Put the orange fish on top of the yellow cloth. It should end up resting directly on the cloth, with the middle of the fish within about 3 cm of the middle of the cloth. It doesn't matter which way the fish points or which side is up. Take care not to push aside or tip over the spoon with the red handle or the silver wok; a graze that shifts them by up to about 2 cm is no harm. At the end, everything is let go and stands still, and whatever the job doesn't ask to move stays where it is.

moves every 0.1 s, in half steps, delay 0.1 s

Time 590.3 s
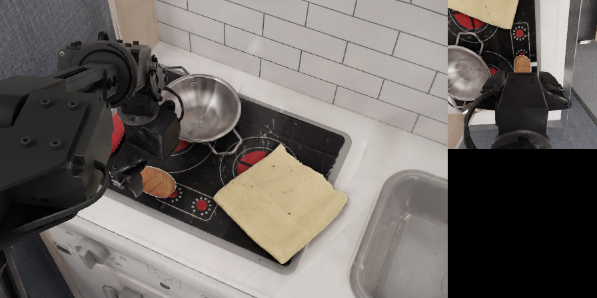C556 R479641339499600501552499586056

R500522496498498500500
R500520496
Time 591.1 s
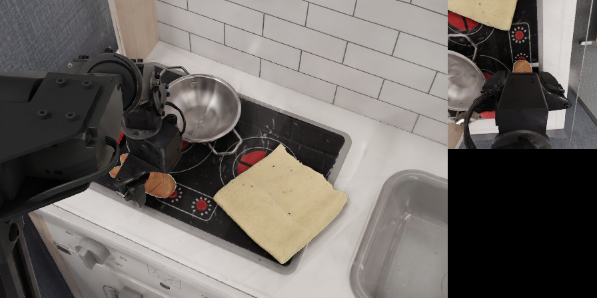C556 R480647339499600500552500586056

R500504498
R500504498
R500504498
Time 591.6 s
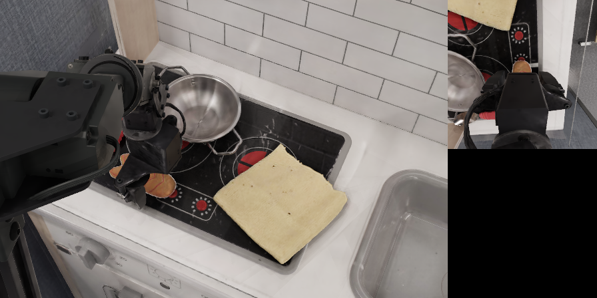C556 R480647339499600500551501586056

hold
hold
R500500500500500500460
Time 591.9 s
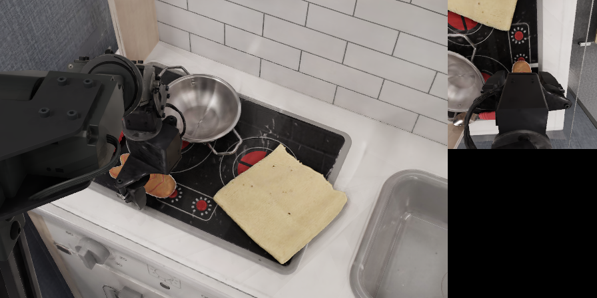C556 R480647339499600500551501586056

R500500500500500500460
R500500500500500500460
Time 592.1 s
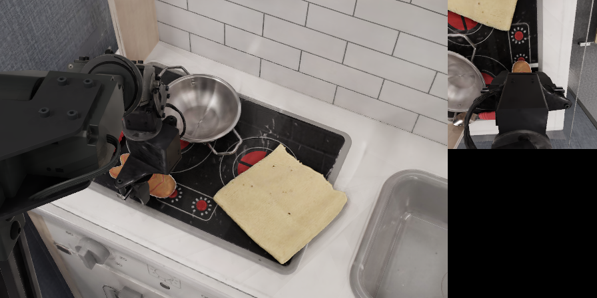C556 R480647339499600500551501586033

R500500500500500500476
R500500500500500500482
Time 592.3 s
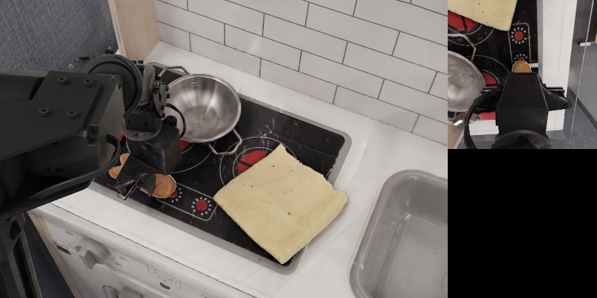C556 R480647339499600500551501586018

R500500500500500500482
R500500500500500500482
R502482500
R504466500
R508448504
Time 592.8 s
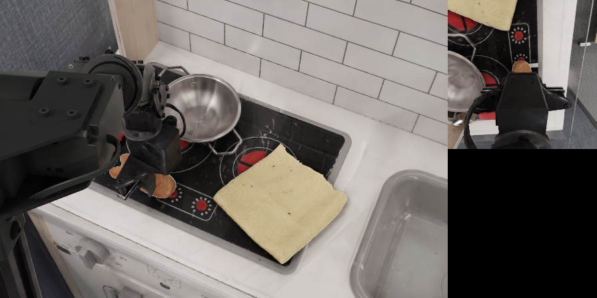C556 R479647338499600497550503586018

R512438507
R522444509506500498490
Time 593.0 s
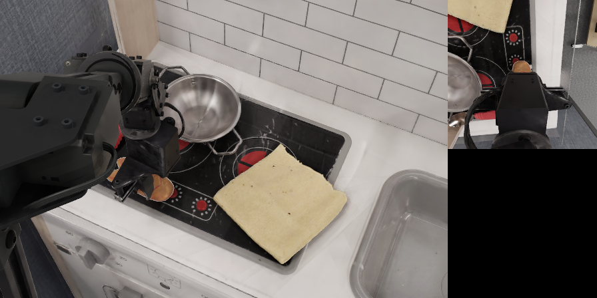C556 R479643337498600495549505587018

R532454509508502498490
R524472505
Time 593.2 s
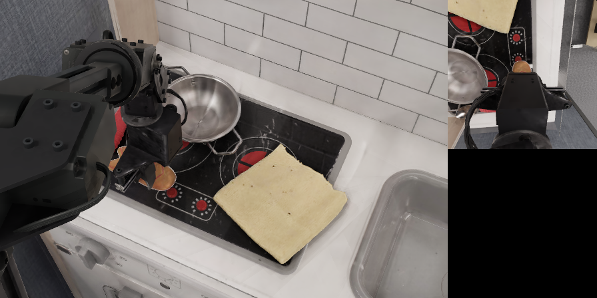C556 R481640337498600496549504587018

R514482505
R506486504
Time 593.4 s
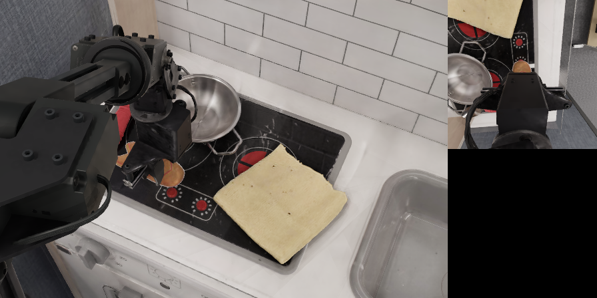C556 R483638337498600497550503587018

R504488504
R502488506
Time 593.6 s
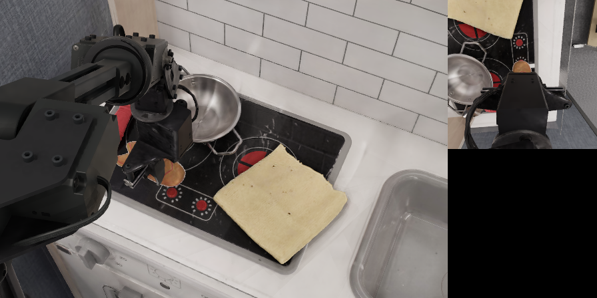C556 R483638337498600497550503587018

R504488506
R504492504
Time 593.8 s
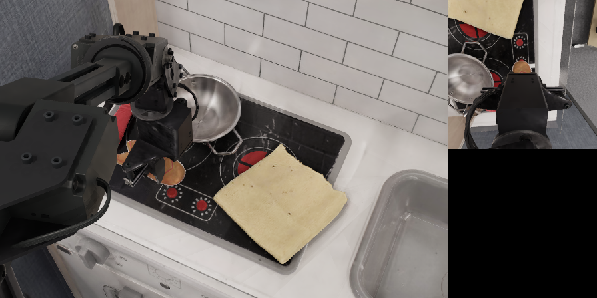C556 R483638338499600497550503587018

R502496502
hold
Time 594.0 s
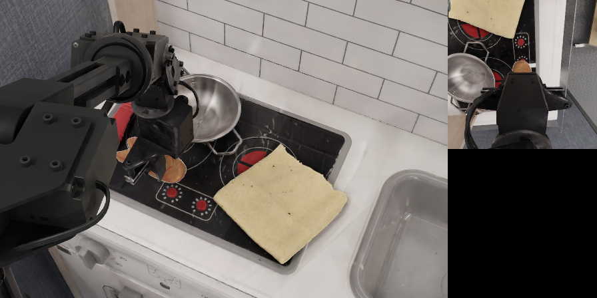C556 R483637338499600498550502586018

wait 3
R518500497
R538500494
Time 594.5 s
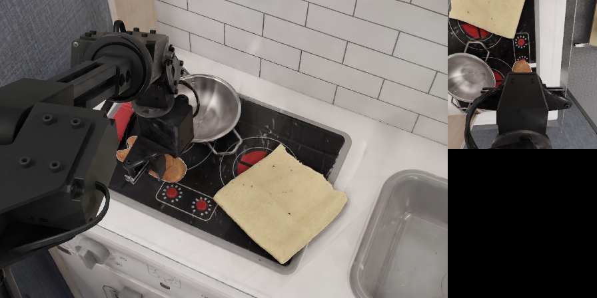C556 R483637338499600498550502587018

R573502487
R597502482
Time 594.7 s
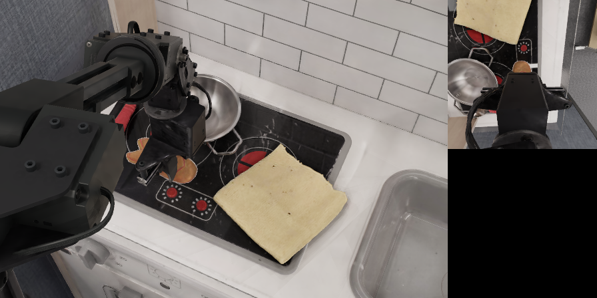C556 R489637337499600499547502588018

R613504477498508500490
R619508475498508500490
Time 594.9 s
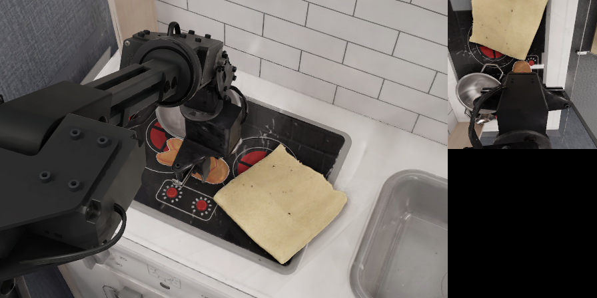C556 R497635336499600501547500588018

R601518477498508500490
R581534476496508502490
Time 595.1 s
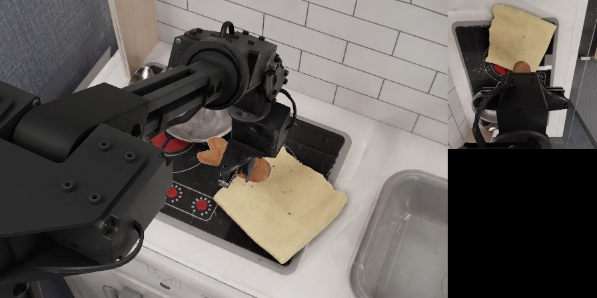C556 R507635335500600502547498588018

R549546482496506502490
R529554487498506502490
